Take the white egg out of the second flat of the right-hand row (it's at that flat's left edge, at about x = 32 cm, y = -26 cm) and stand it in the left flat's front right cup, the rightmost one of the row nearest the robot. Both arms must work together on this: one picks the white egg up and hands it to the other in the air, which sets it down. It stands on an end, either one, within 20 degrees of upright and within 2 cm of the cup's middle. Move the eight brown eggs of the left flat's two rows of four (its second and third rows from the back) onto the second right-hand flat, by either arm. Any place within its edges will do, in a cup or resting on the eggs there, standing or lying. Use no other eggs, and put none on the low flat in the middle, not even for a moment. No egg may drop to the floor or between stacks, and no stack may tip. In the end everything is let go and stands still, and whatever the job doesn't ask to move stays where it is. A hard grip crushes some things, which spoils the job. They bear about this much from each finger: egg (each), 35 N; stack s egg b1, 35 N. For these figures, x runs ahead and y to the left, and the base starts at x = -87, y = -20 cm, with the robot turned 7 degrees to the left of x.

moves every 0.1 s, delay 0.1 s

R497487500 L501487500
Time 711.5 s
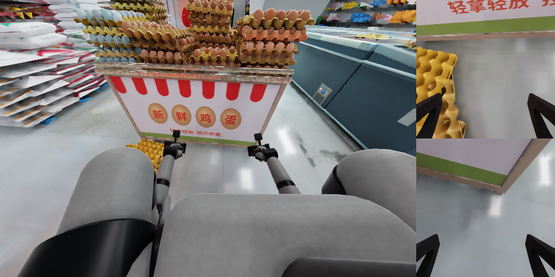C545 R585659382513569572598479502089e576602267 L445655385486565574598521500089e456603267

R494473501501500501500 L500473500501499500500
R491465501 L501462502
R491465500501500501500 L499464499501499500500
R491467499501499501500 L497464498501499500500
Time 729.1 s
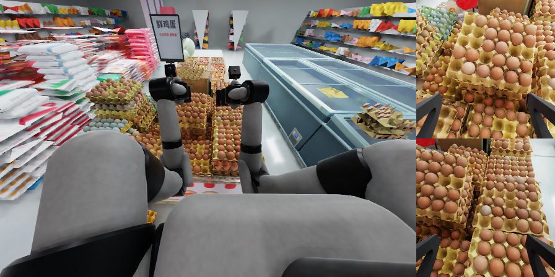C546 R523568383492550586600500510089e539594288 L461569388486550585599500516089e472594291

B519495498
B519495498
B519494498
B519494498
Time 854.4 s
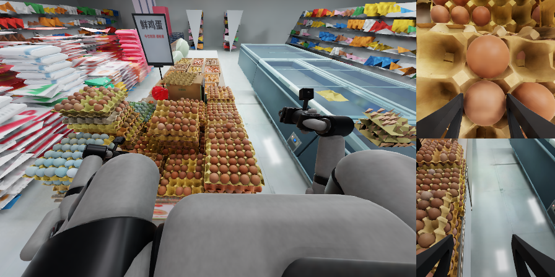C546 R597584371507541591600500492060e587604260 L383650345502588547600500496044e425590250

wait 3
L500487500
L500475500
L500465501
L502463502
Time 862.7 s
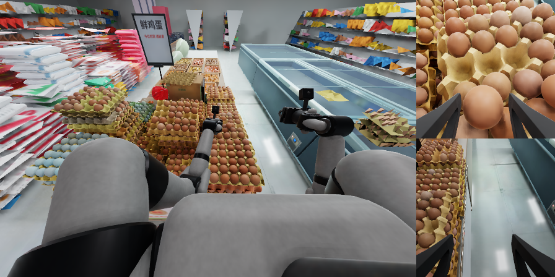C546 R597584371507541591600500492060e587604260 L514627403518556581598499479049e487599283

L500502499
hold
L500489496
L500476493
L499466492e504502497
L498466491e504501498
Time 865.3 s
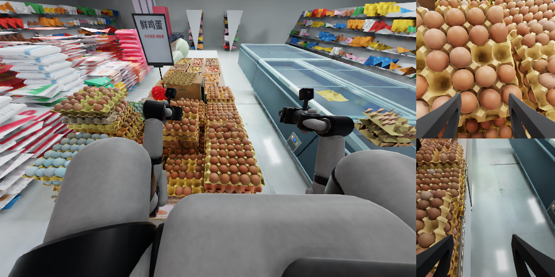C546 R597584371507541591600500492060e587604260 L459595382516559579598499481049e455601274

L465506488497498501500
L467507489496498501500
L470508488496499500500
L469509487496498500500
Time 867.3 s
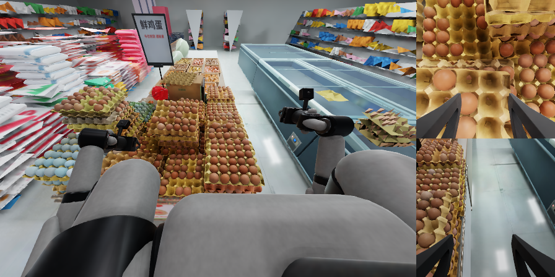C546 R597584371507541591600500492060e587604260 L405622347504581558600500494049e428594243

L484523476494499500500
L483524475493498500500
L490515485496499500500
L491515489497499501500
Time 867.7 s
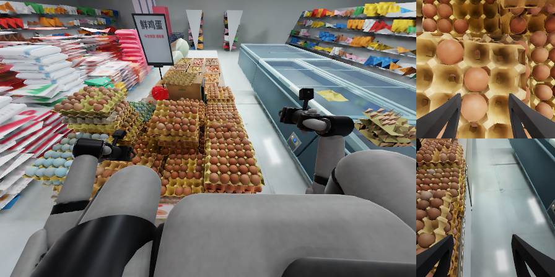C546 R597584371507541591600500492060e587604260 L399631337503586551600499496049e427593238

L493517490497500501500
L492519488497499500500
L497514492
L499512497
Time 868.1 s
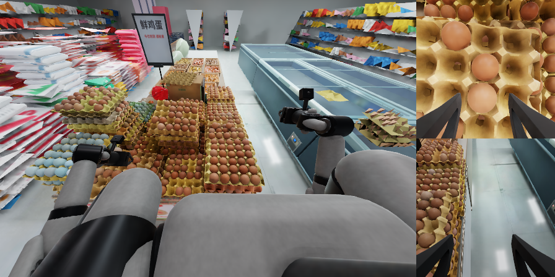C546 R597584371507541591600500492060e587604260 L395636334502587549600500497049e427593235

L499512499
L498513497e499499498
L499511497499500500500e498499499
L501511498
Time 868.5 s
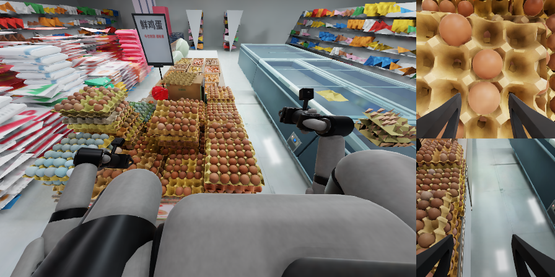C546 R597584371507541591600500492060e587604260 L395640333502587548600499497049e428594235

L500509499
L498508499
L498509498
L499507498
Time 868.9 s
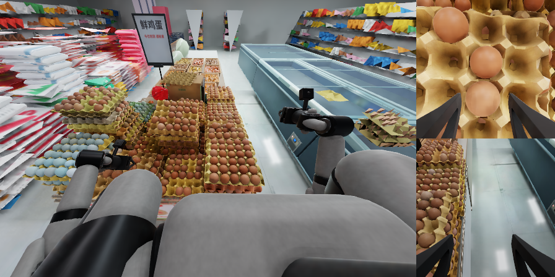C546 R597584371507541591600500492060e587604260 L395643333503588548600499496049e427594234

L499504499
L498502499
L499502500
hold
L499502500
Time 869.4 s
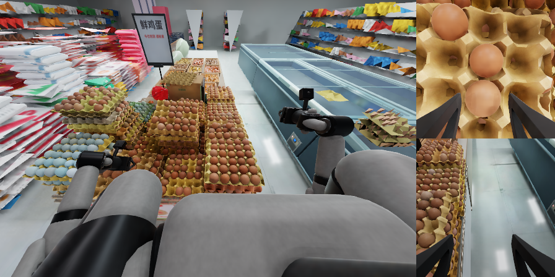C546 R597584371507541591600500492060e587604260 L395644332503588548600499496049e428594234

hold
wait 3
L499502498
L498503497
L498505497
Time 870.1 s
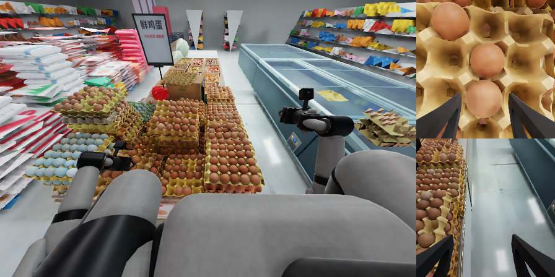C546 R597584371507541591600500492060e587604260 L395645332502588548600500496049e428594234

L499508498
L500506499
L501506500
L499506500
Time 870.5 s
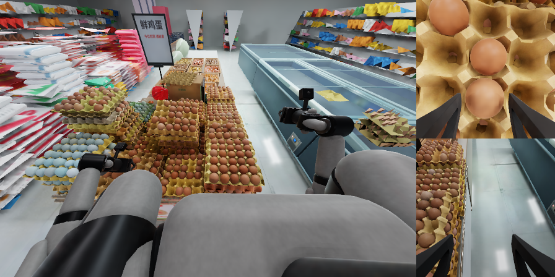C546 R597584371507541591600500492060e587604260 L394647332502588548600499496049e428594234

L500506500
L500505500
L500505500
L500505500
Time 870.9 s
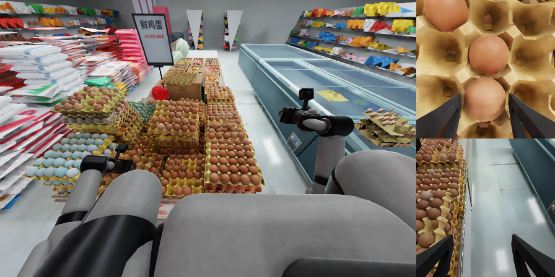C546 R597584371507541591600500492060e587604260 L394650331502588547600499496049e429595234

L500505500
L500503501499500500495
L500501500499500500495
L500501499499500500492
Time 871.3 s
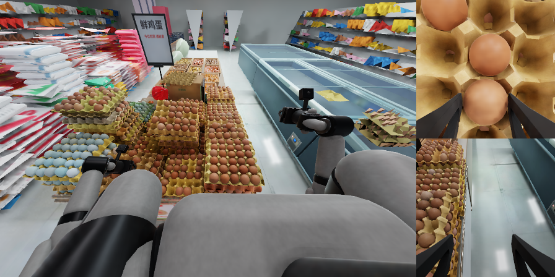C546 R597584371507541591600500492060e587604260 L394651332502588548600500496046e429595234

L500501499499499500492
L500500499500499500495
L500501499500500500495
L499500499500500500506
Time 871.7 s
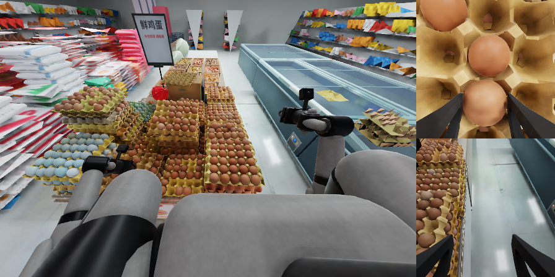C546 R597584371507541591600500492060e587604260 L394651332502588547600500496045e429595234

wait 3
L500487500
L500474500
L500465501
L502464502
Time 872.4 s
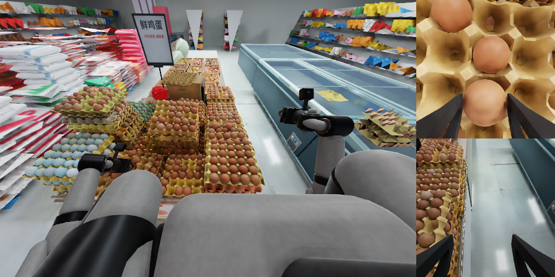C546 R597584371507541591600500492060e587604260 L393645331501588547600501498045e428594234

L509466508502502499500
L512468513503502499500
L516472520504502498500
L518473525506502498500
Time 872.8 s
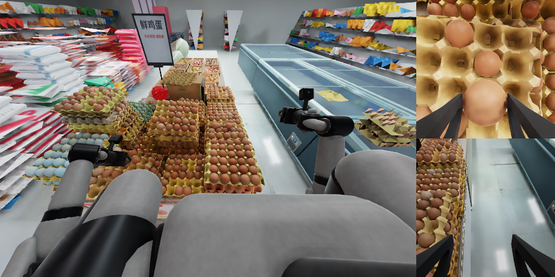C546 R597584371507541591600500492060e587604260 L395633334501587549600501497045e426592235

L520476527507502499500
L522479526507502499500
L521479526507502498500
L520477527507502498500
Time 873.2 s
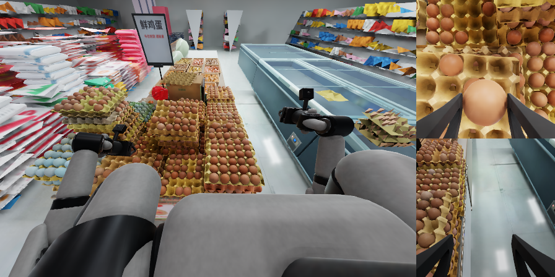C546 R597584371507541591600500492060e587604260 L402624343503583556600500495045e427593241

L520477527506502499500
L522477527507502499500
L522477526507502499500
L523478525506502499500e501498516
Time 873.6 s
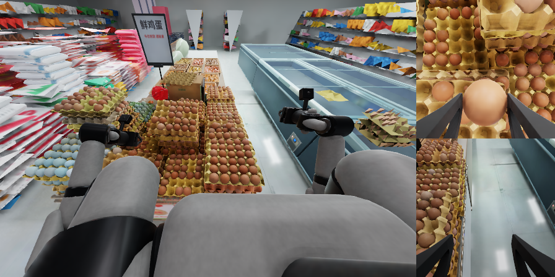C546 R597584371507541591600500492060e587604260 L409616353505578563600500493045e428593248

L524479524506502499500e501498516
L524479524506503499500
L526481523506503499500
L528481522506503499500
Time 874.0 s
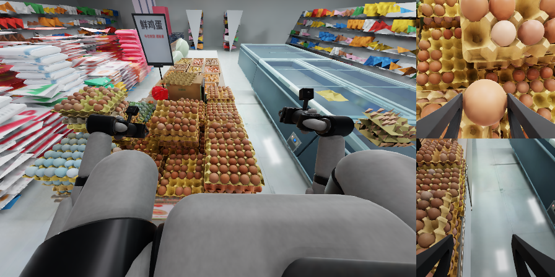C546 R597584371507541591600500492060e587604260 L418609362507573568599500490045e430593254

L529482521506502499500
L529483520506502499500
L531485518505502499500
L531485517505502500500
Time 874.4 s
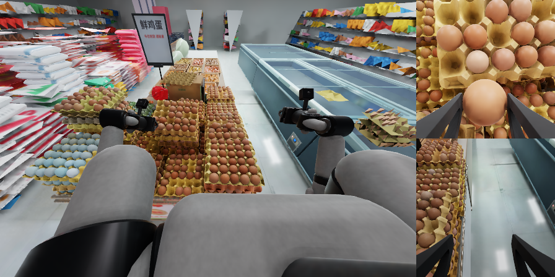C546 R597584371507541591600500492060e587604260 L430603370511568573599499487045e434595261

L533486516504502500500
L533487515504502500500e508500514
L533489514504502499500e507499513
L535490514504503498500
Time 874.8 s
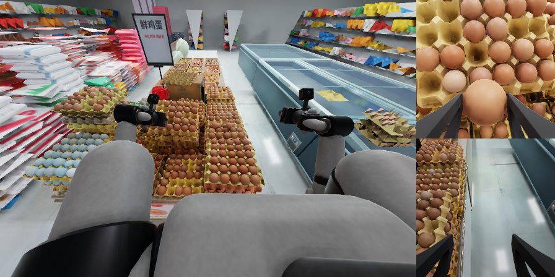C546 R597584371507541591600500492060e587604260 L442600376512565575599500485045e439596266

L536490513504503499500
L536491512504502499500
L534491512504502499500
L535490512504502499500
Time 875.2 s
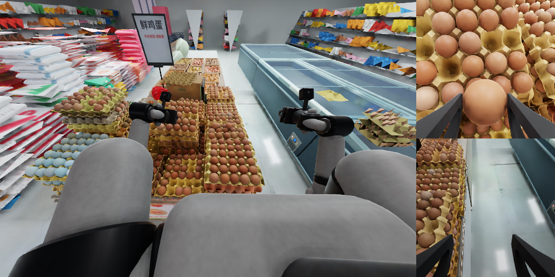C546 R597584371507541591600500492060e587604260 L456598380515562577598499481045e444597271

L535489513504502500500
L535489513504502499500e514499513
L534491512504502499500
L536493511504502499500
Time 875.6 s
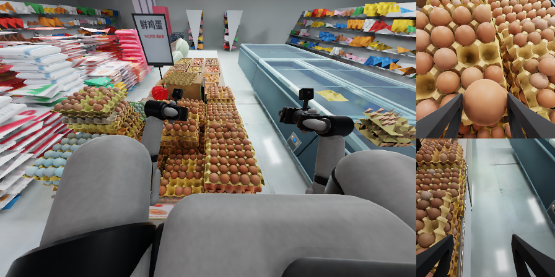C546 R597584371507541591600500492060e587604260 L470596384517559579598500479045e450598275

L537494510503503499500
L535495510503502499500
L534496510503502499500e524503509
L537498509503502499500e527504508
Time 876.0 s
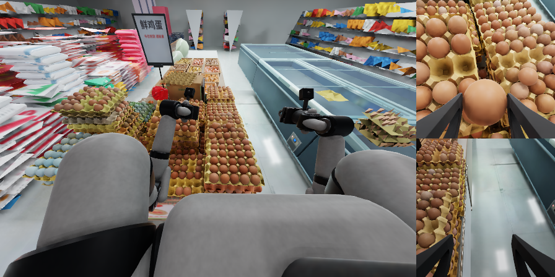C546 R597584371507541591600500492060e587604260 L483596387519557580597500476045e457598279

L538501507502503499500
L538503506502503499500
L534504506501502499500
L535503506502502499500e526503504
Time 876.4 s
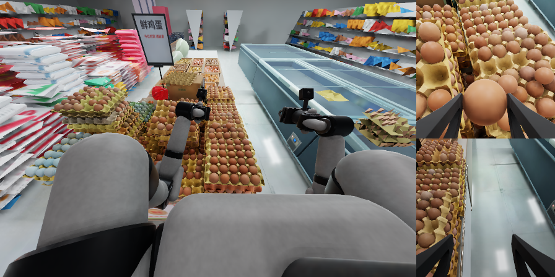C546 R597584371507541591600500492060e587604260 L498598389523556580596500473045e465599281

L535504505502502500500e528503502
L538507503501503498500
L538512501500504498500
L534511501500503499500
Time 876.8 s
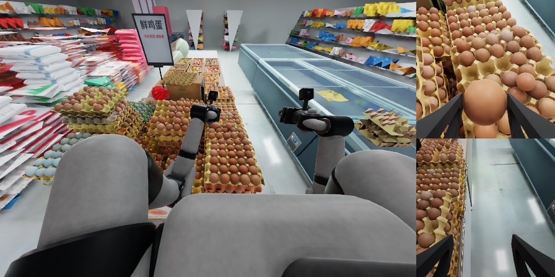C546 R597584371507541591600500492060e587604260 L512601391525555580595500470045e475600282

L533512501e525502498
L534512501500502500500e528502497
L537513499499504499500
L536512499500503499500
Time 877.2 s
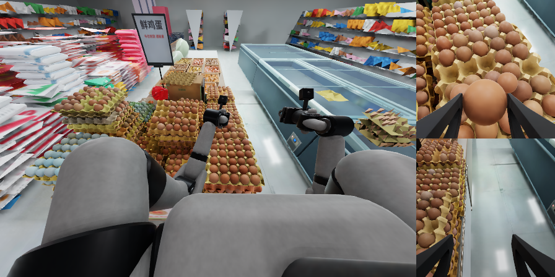C546 R597584371507541591600500492060e587604260 L524607391526556578595501468045e483600281

L534512500501503499500
L534513500
L530512501500502500500e525498497
L527508500e525498497
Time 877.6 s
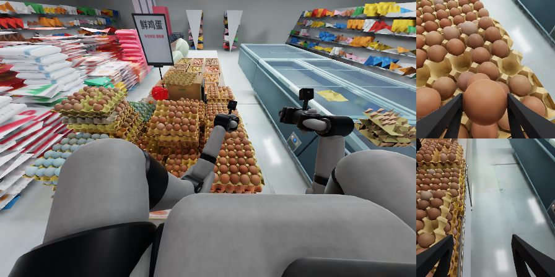C546 R597584371507541591600500492060e587604260 L536614391528557577594501465045e489599281

L525505499500502498500
L517501500
L511500501
L511501501501501500500
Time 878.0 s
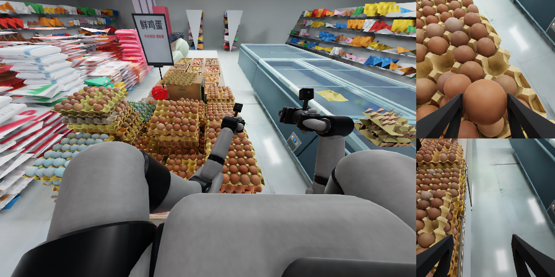C546 R597584371507541591600500492060e587604260 L544617390530557576593500463045e495598280

L513502500
L510500501e512499497
L510498501e513499497
L512500500
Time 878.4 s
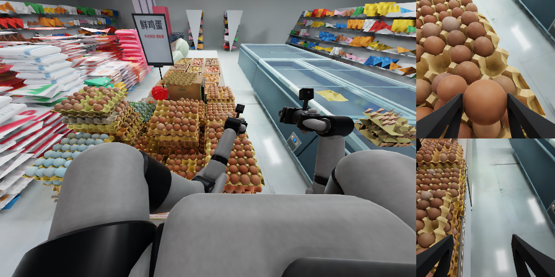C546 R597584371507541591600500492060e587604260 L546619391529558576593502463045e497598280

L511501500500502499500
L510500500
L508498501
L506495501
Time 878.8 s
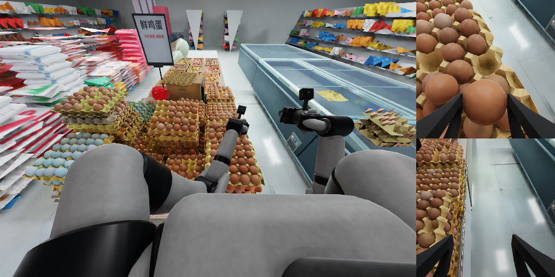C546 R597584371507541591600500492060e587604260 L549621390530559575593500462045e499597280

L504495501
L503495501
L503496501
L503496501
L502497501
L502497501
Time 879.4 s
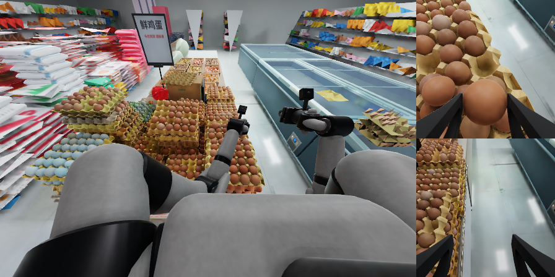C546 R597584371507541591600500492060e587604260 L550620390531558575593500462045e500597280

L501498501
hold
hold
hold
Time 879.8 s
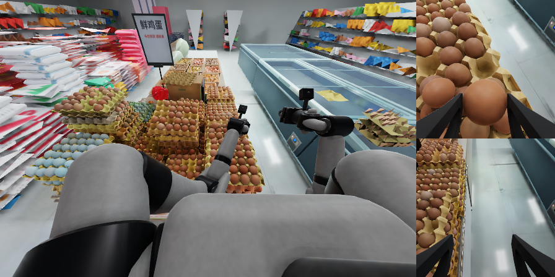C546 R597584371507541591600500492060e587604260 L550619390531558576592500462045e500597280

hold
L502509500
L503517499
L501522498
L498520499
L496515499
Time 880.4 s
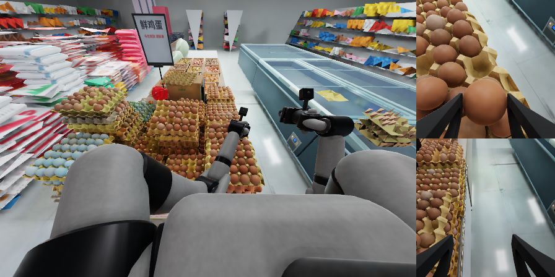C546 R597584371507541591600500492060e587604260 L552623391532557576592500461045e500597280

L497511499
L497507499499500500514
L497506499499500500506
L497505499e503502497
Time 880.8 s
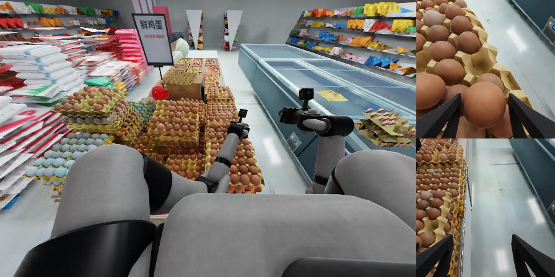C546 R597584371507541591600500492060e587604260 L552625391532556576592500461051e500598279

L497505499
L497506498
L499502499
L498502500
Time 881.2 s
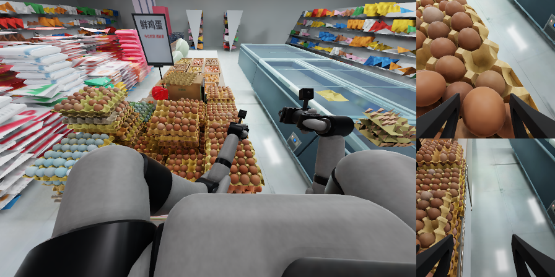C546 R597584371507541591600500492060e587604260 L551627390532557576592501461051e500598279

L499490496
L499477493
L498468492
L493469492500499500500
L483474495
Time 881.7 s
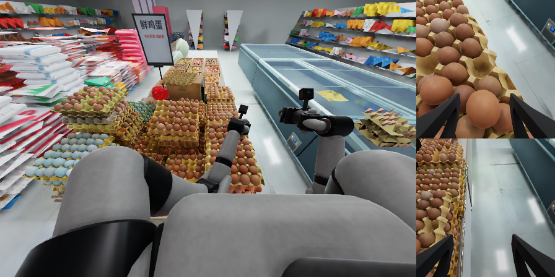C546 R597584371507541591600500492060e587604260 L550616388532557576592499461051e500598278

L475481498500498501500
L468488500
L467490501500498500500
L466490502
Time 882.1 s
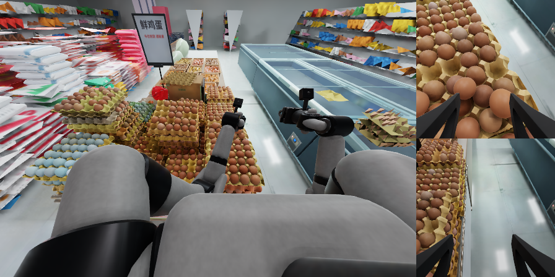C546 R597584371507541591600500492060e587604260 L540608388529556578594500465051e497600278

L468491501500498500500
L467490502
L468489501500499500500
L467489502501498501500
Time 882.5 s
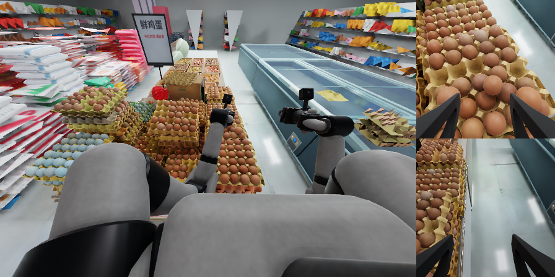C546 R597584371507541591600500492060e587604260 L526603389527555579595499468051e491601278

L468489501
L468491500500499500500
L465491500500498500500
L467493499499498500500
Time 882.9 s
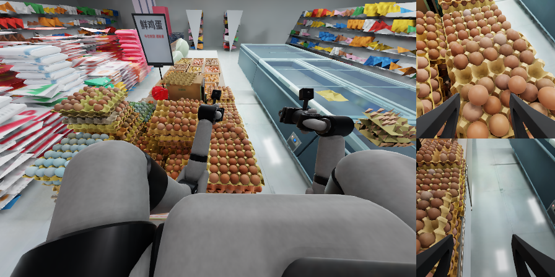C546 R597584371507541591600500492060e587604260 L512598390525554581596500471051e484602279

L467493498
L466494498499498500500
L465495497
L466497495498498501500
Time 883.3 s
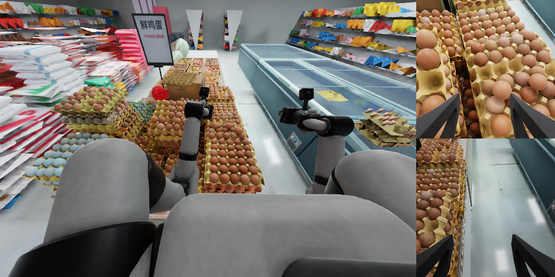C546 R597584371507541591600500492060e587604260 L498595390522554581597499474051e478602279

L466498494
L467499494499499501500
L465501493498498501500
L466503491497498500500
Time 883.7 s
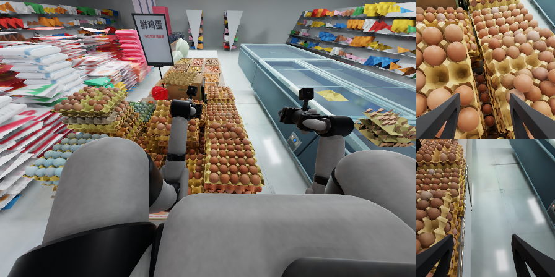C546 R597584371507541591600500492060e587604260 L483594388519555581597500477051e470602278

L466503491497499500500
L467504490497499501500
L467506489497498501500
L468506489497498500500
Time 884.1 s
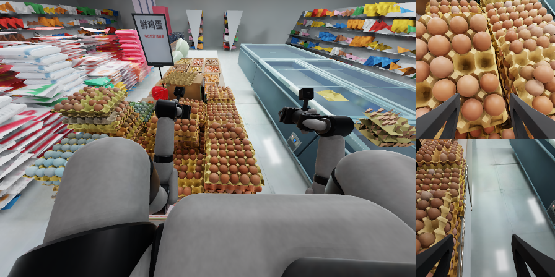C546 R597584371507541591600500492060e587604260 L469594385517557580598500480051e462602276

L467509488496499500500
L467509488496499501500
L466508488496498501500
L467508488496498500500
